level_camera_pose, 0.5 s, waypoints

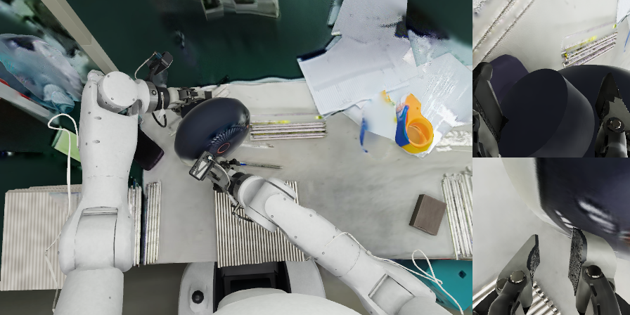R -63 835 113, -56 71 42, 56 -5 83, 26. L -107 795 297, 68 70 22, 71 -70 5, 81. Camera 904, 0 99 17, 100 0 0
R484709278444571542556495583026 L473699324568570522571430505081

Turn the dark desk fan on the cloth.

R483706280442569544556495582028 L476700321569570518570429506078
